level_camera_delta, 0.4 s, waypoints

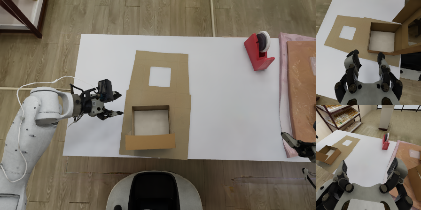R 430 611 116, -35 26 90, 93 3 35, 120. L -146 731 212, 78 59 18, 21 3 -98, 52. Camera 881, 0 96 28, 100 0 0

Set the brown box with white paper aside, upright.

L582552518496518507492
